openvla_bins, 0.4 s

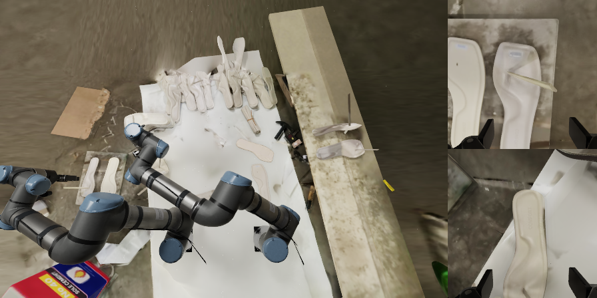R -432 21 1109, -14 32 94, 74 -60 31, 87. L -846 167 1063, 13 21 97, -99 2 13, 87. Camera 1215, 0 -21 -98

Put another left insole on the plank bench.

127 130 136 128 128 128 255 128 128 128 128 128 128 255
